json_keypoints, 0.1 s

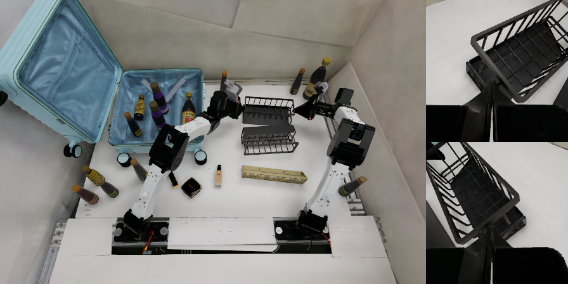R 516 -358 92, 53 81 -24, 76 -58 -29, 0. L 536 -112 81, 61 -74 -27, -70 -67 24, 0. Camera -151 26 953, 50 0 -87, -1 -100 -1
{"right": {"points": [452.3, -455.4, 120.4, 508.9, -352.3, 94.7, 524.0, -364.0, 88.8]}, "left": {"points": [462.4, -22.9, 114.1, 528.9, -118.5, 83.8, 543.0, -105.1, 78.9]}}

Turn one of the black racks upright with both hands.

{"right": {"points": [460.5, -464.9, 117.9, 518.5, -363.5, 88.8, 533.6, -375.6, 83.6]}, "left": {"points": [459.0, -15.2, 118.4, 519.1, -115.6, 89.9, 534.0, -103.2, 84.8]}}
